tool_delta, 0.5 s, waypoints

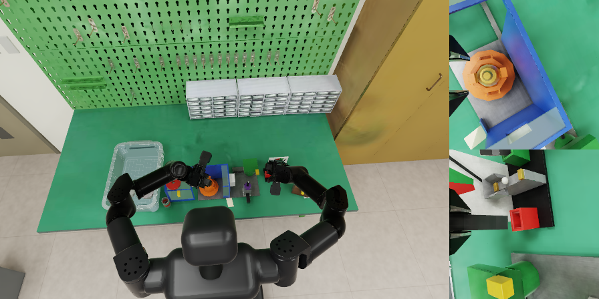R 249 1291 703, -4 79 62, -100 -9 4, 19. L -121 1253 579, 12 95 30, 93 0 -38, 34. Camera 1425, -1 85 53, 100 1 0

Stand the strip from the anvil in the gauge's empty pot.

R498504514501499483485 L500500500500500500501
